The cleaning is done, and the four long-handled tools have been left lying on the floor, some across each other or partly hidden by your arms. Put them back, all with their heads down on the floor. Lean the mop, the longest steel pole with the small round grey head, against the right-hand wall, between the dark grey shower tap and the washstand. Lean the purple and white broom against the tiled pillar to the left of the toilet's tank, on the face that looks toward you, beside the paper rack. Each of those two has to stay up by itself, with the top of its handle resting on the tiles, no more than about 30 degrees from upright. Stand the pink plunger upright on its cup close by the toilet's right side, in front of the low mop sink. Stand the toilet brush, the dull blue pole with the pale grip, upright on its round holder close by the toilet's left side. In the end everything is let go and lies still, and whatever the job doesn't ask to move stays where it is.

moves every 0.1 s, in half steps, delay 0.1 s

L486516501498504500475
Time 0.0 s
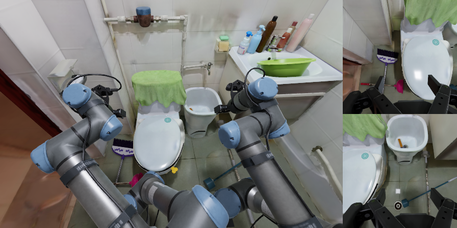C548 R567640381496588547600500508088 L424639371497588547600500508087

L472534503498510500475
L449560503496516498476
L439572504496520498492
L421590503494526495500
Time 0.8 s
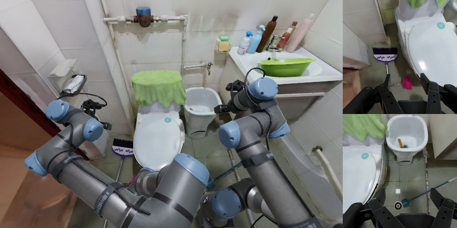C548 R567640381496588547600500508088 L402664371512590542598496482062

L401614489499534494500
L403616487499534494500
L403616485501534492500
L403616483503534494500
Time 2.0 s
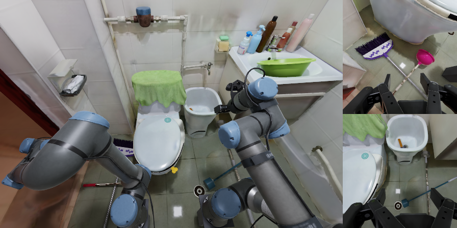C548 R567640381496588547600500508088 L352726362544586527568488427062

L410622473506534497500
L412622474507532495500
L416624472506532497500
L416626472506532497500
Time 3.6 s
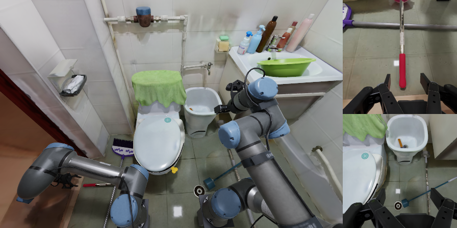C548 R567640381496588547600500508088 L308813345561579501503499400062

L508518501
hold
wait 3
L512516501
L522530500
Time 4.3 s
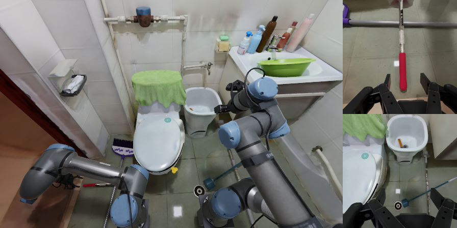C548 R567640381496588547600500508088 L309817345561579501502500400062

L542552502
L552564503
L558570503
L554568503
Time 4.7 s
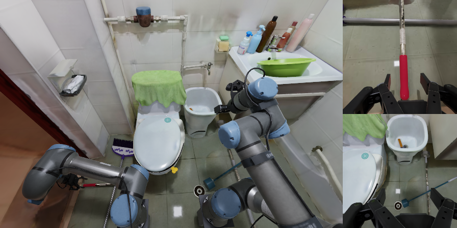C548 R567640381496588547600500508088 L316826345561579501502500400062

L544556502
L536546501
L528536499
L526532498
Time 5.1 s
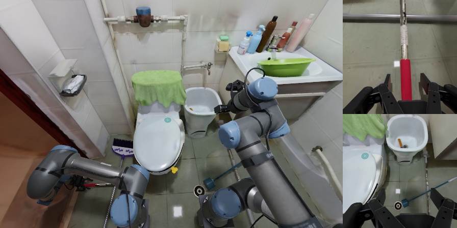C548 R567640381496588547600500508088 L323835346561579501502500400062

L516518500500502500460
L506508501500502500460
L500500500500500500460
L498498500498500500460
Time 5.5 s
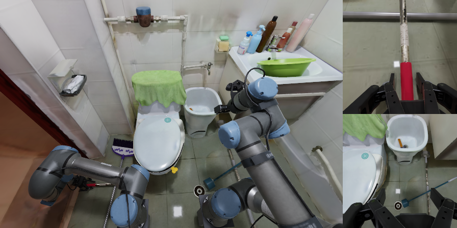C548 R567640381496588547600500508088 L326838346561579501501500400039

L500498498498500500469
L498498498500500500476
L498500500500500500476
L498498500500500500477
